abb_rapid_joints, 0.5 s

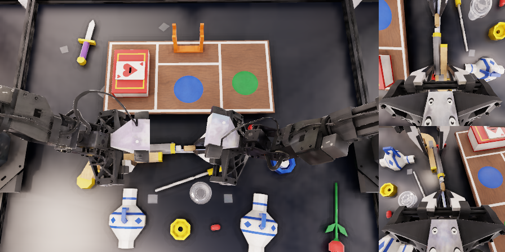R joints 3 18 43 29 -19 -20, 8 -18 19, 10 72 -69, 99 -15 -1, 12. L joints -2 4 49 5 18 -9, -4 131 18, 1 -34 -94, -100 -4 0, 39. Camera -131 -2 693, 27 1 -96, 0 -100 -1
T_ROB_R: MoveAbsJ [3.2,18.0,43.2,29.3,-18.7,-19.7], vmax, fine, tool0;
T_ROB_R: g_MoveTo 11.7;
T_ROB_L: MoveAbsJ [-2.4,3.9,49.0,5.0,17.5,-9.4], vmax, fine, tool0;
T_ROB_L: g_MoveTo 39.0;

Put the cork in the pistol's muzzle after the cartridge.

T_ROB_R: MoveAbsJ [3.0,19.2,40.3,30.9,-17.4,-21.6], vmax, fine, tool0;
T_ROB_R: g_MoveTo 0.0;
T_ROB_L: g_MoveTo 25.5;
